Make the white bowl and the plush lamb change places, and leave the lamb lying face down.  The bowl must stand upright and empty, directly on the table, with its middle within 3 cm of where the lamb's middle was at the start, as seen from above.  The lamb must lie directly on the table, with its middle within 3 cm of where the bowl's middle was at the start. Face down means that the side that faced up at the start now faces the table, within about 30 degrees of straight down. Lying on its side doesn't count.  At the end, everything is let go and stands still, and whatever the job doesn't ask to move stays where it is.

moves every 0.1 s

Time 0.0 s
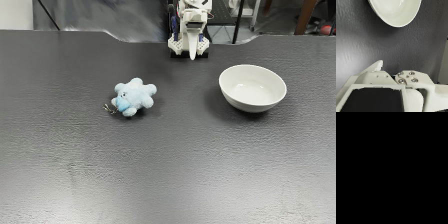C543 R516585381498576435502565576114

R492501498503506500493
R484503497508511500493
R479504497511514500486
R478505497511514499490
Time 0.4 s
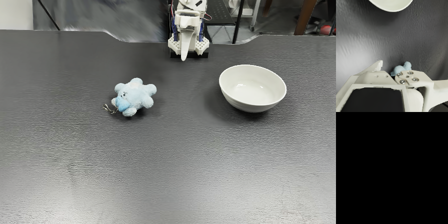C543 R509586380488582444515557581102

R477505496511514498484
R477505495512514497489
R476505495513513496482
R474506496513512496488
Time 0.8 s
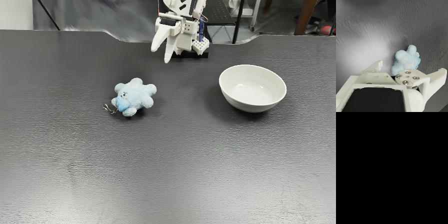C543 R499587378482590461534543583082

R473507495513512495481
R472507494513512494487
R484505497508506496492
R487505498507504496485
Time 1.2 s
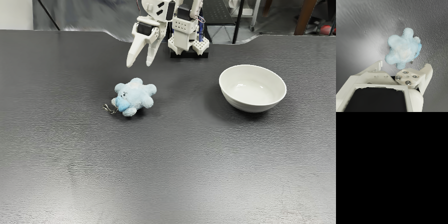C543 R490588376482595473547533582067

R484505497508506495486
R484505497508506495491
R488505498506504496500
R490504498505502497490
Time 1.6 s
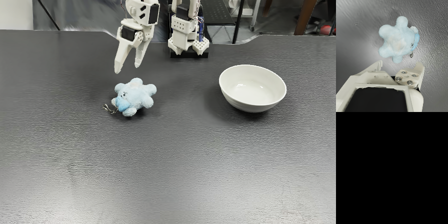C543 R483588375486597483555522580052

R493504498505502496490
R494504499504502497493
R494504499504501497500
R494504499504502497500
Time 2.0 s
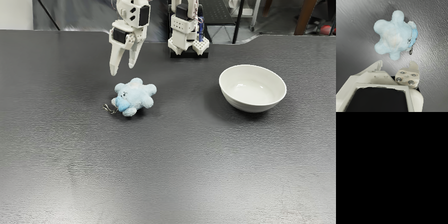C543 R480589374489599487558517580044

R493504499503501497500
R495505499503501497500
R498504499
R500503500
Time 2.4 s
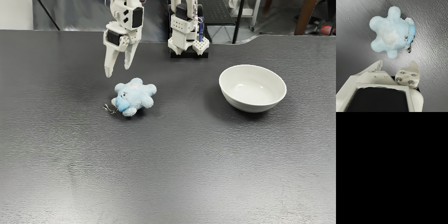C543 R478589374490599489559514579044

R501503501
R501503500
R501503501
R501503500
R501503500
R501503501
R501503501
R501503500
R501503500
R501503500
R501503501
R501503501
R501503500
R501503500
R501503501
R501503500
R501503500
R501503500
R501503500
R501503501
R501503500
R501503500
R501503500
R502512499
R502521498502499498500
R504526499504498497500
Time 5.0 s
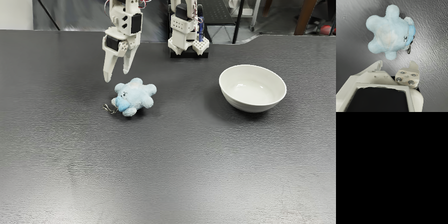C543 R477593373490599489559515579044

R503526500504498497500
R503523500503499497500
R503520501503499497500
R500513496502499498480
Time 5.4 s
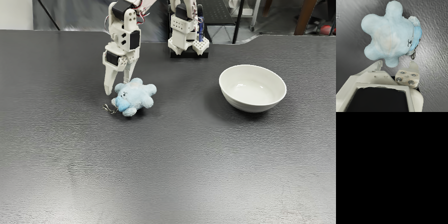C543 R477600373492599492560511579041

R496507491502499498480
R497503493501499499463
R501504498501499499473
R503504500501499499485
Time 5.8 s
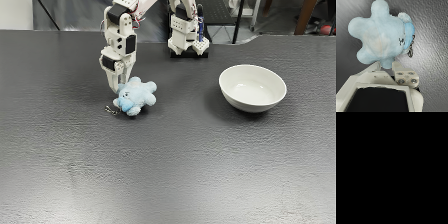C543 R475600371493599492560511579012

R503504500501499499488
R503504500501499499488
R503503500501499499488
R503494499
R503486499
R502483499500499500490
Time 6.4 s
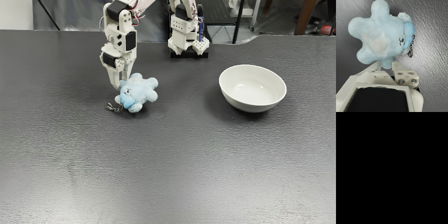C543 R476598372495600494560508580012

R501481497498499502490
R501490497
R501497498
R502501499
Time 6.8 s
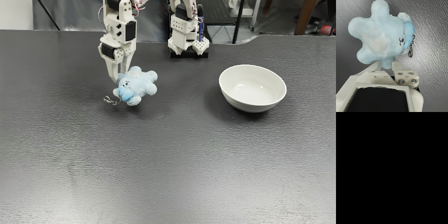C543 R476594371493599492560510580012

R502501499
R502501499
R502501498
R502501499
R502501499
R502501498
R502501499
R502501499
R502501499
R502501499
R502502499
R502501499
R502501499
R502502499
R502501499
R502501498
R501501498
R502501499
R502501499
R502502499
R502502499
R502501499
R511501492500506499490
R521501486499513498490
R527500483499515497490
R527499483499517497490
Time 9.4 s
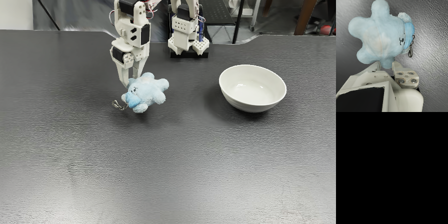C543 R483593366494599492575510565012

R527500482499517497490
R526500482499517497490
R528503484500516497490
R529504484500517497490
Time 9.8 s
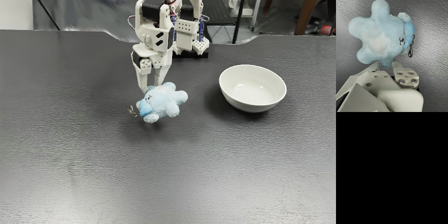C543 R493592358495599489591509541012

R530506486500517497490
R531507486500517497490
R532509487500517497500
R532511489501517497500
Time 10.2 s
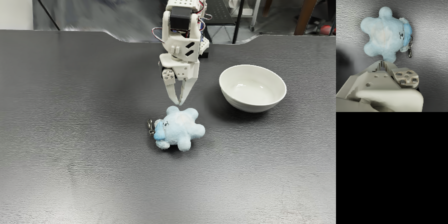C543 R505594352497599488599505514000

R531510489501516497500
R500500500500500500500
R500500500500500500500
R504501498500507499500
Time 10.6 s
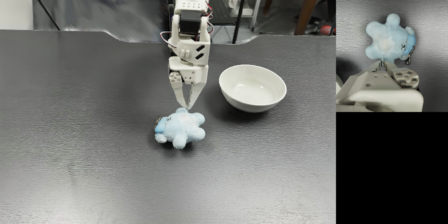C543 R508594351498599487600503504000

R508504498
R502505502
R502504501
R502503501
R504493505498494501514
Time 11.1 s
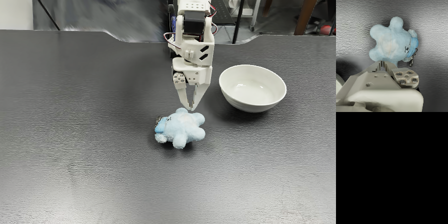C543 R509594351498599486600503504001

R505481508494488502510
R509482511493484502512
R512491515495482503505
R514498518497480503507
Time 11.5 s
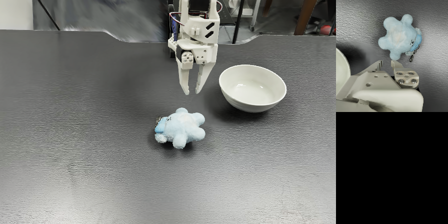C543 R512587356498597477596508526014

R514499517497480503505
R514500517498480503507
R513500517497481503505
R513500517497481503507
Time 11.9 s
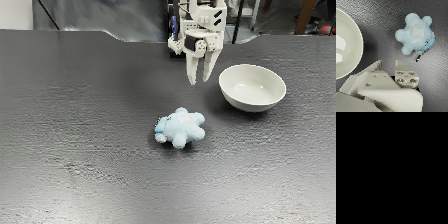C543 R517586362500596473585514551022

R513500517497481503505
R513501517497480503506
R513501516497480503500
R512500516497480503506
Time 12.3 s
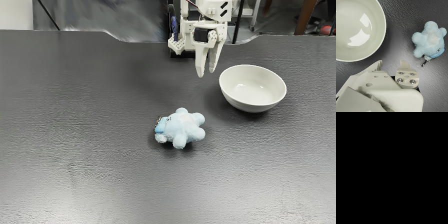C543 R522586369503595468567522571029

R512500516497480503505
R512501515497480503505
R511501514497480504500
R510502512497481504500
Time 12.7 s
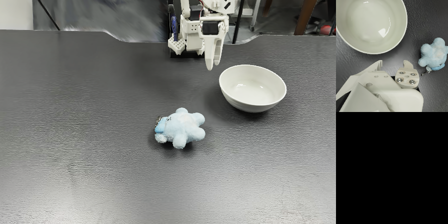C543 R526585374508593463547529583034

R509503511497481504500
R508503510497481504500
R509503509496481504500
R509504509496481504500
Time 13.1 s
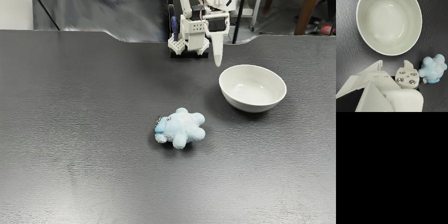C543 R530586378513591460518537591034

R508504509496480505500
R508503509495481505500
R508503509495481504500
R508504509495481504500
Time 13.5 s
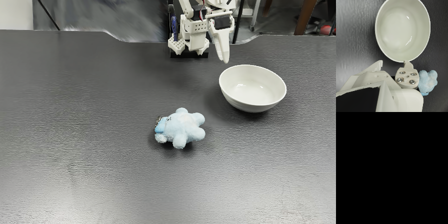C543 R533586381518588457491545589034

R508503508496482504500
R505503505498489503500
R504503505498490503500
R506503507497487503500
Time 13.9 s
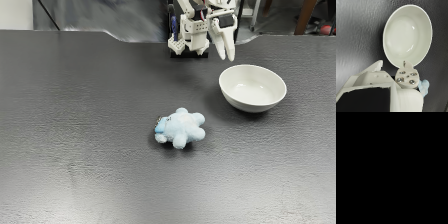C543 R535586383521587455476549584034

R506503506497487503500
R505504506498487504500
R505504507497486504500
R503503505499491502500
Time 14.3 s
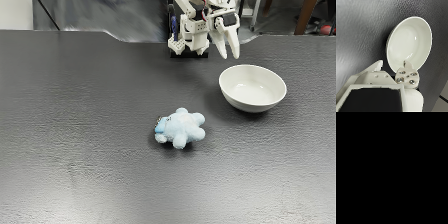C543 R537587385526585454459553574034

R502502503
R501503502
R501503502
R501503502
R501502502
R501502502
R501503502
R501503502
R501502502
R501502502
R501502502
R501503502
R501502502
R501502502
R501502502
R501503502
R500502502
R501502502
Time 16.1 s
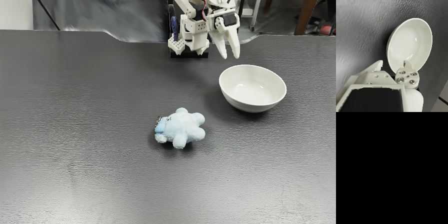C543 R537587385526585454457553574034

R501502502
R501502501
R501502501
R501502502
R501502502
R501502501
R503509497501499501500
R504515493
R504521494503500502500
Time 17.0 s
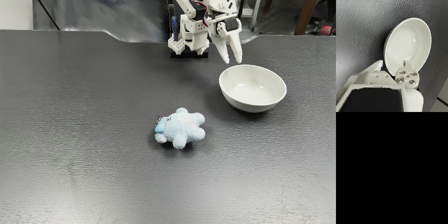C543 R539589383527584452458555572034

R504521495503500501500
R503519496503500502500
R503517498503499502500
R503510498503499501482
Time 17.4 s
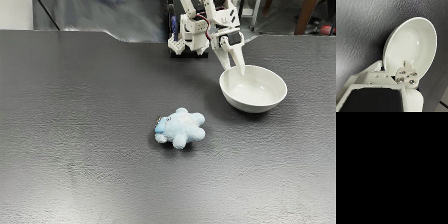C543 R540594380527584452458555572034

R502503498503500502482
R502501499502499501471
R502501500501499500481
R501502501501499500492
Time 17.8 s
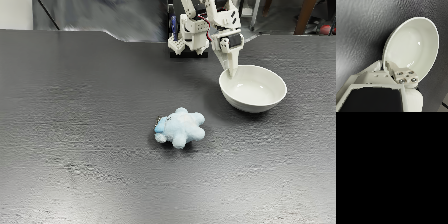C543 R541595379526585455457552574004

R501502502
R500502501
R500502501
R501493501
R501484501500500499497
R502474500497499498497
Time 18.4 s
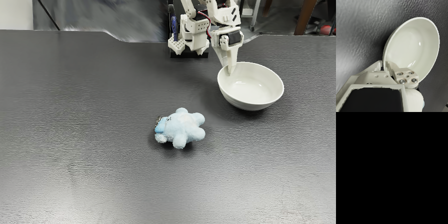C543 R539594382523589460456546577004

R504465497493499496497
R506461493490499494497
R505463493490499494497
R504477495493500496497
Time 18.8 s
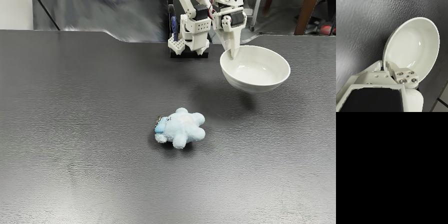C543 R540584381525586456457551575004

R504487496495500497497
R504491497496499497497
R504491496495499497497
R503492496495499497497
R503492497496499497497
R504492497496499497497
R504491496495499497497
R503491496495500497497
R503492496496500497497
R504492497496499497497
R504492497496499497497
R504491496495499497497
R504491496495499497497
R503492496496499497497
R503492496496499497497
R504491497495499497497
R504492497496499497497
R504492497496499497497
R503492496496499497497
R503491496495499497497
R504492497495499497497
R504492497496499497497
R504492497496499497497
R504492496496499497497
R491491497496507497497
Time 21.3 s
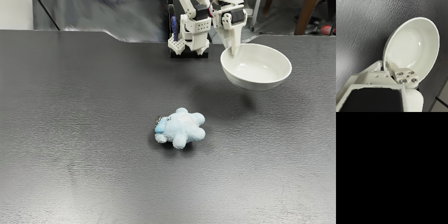C543 R539583381525586455458551575004

R478490498495514497497
R472489497495518498497
R472492498496518499497
R473492499496519499497
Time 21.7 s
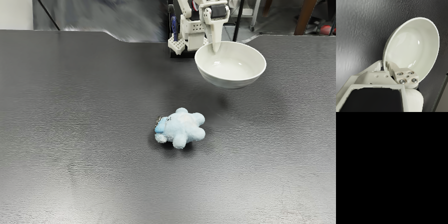C543 R528581381513585450478552583004

R474492499496519499497
R474493498496519499497
R474493497495519500497
R474494497496519500497
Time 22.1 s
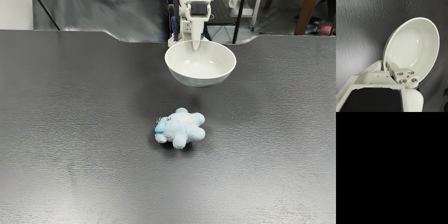C543 R516580382498585448503552585004

R475495495496519500497
R473497493496519501497
R471497492497519501497
R469500493498519501497
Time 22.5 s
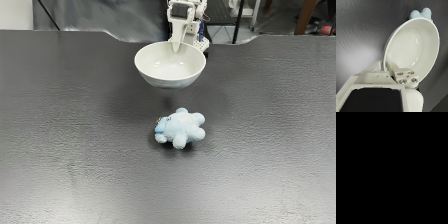C543 R505581380483585450527553581004

R467500492497518501497
R468506491498516501497
R471511492499514500497
R482506494498508501497
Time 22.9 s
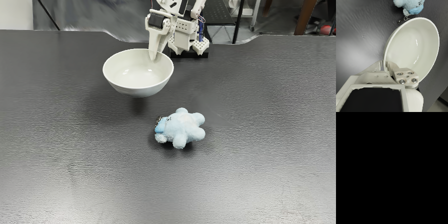C543 R493585378473585455544552573004

R489510496500504500497
R490513495500503500497
R490514497500504500497
R494507497
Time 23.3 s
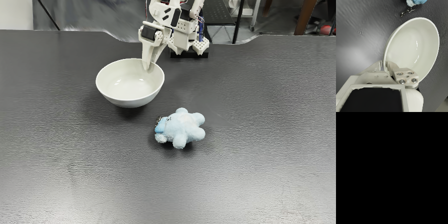C543 R489591378472587459549550572004

R496505496
R497505496498500501497
R498506497
R498505497
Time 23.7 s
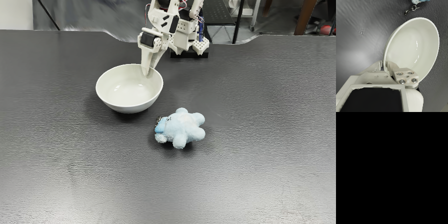C543 R489595378472587460550549571004

R497501496498500501497
R498502497
R499505498500500500497
R500506499
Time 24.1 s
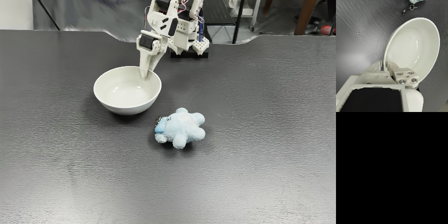C543 R488595376471586458549551570004

R500504499500499500529
R500503500500499500529
R501503500501500499522
R501502500501500499505
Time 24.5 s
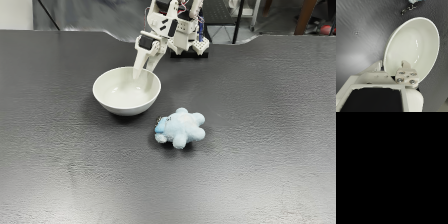C543 R488595376470585457549552570031

R501502501
R501502500
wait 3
R501502500
hold
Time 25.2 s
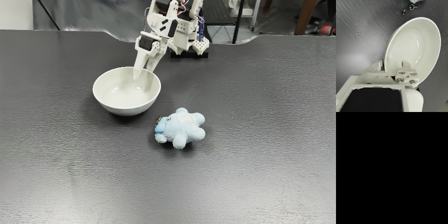C543 R488596376471586458549551570031

hold
hold
R505491507499500501500
R510481513
R513477510493502501505
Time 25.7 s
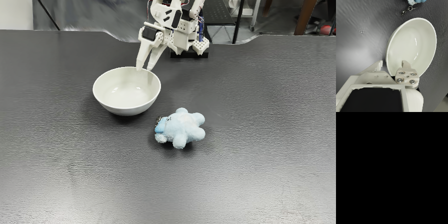C543 R490590379470585456549553569032

R514480506490503500505
R516489498487504497505
R517497492485504494500
R517501490486504491500
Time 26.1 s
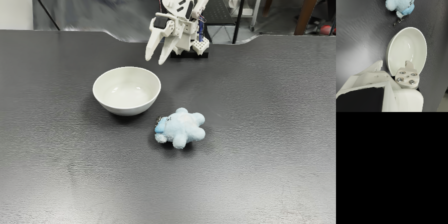C543 R496586379471578445556560556037

R517501489485504490500
R517501490486503489500
R516502490486503488500
R516502490487503487500
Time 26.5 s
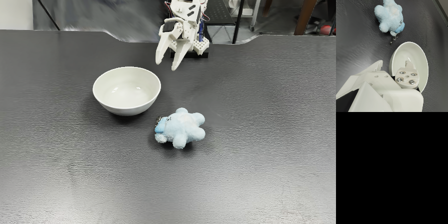C543 R503586374479567429571560536037

R516502491488503486500
R514504490489503486505
R511506489489504486505
R508512490492505486500
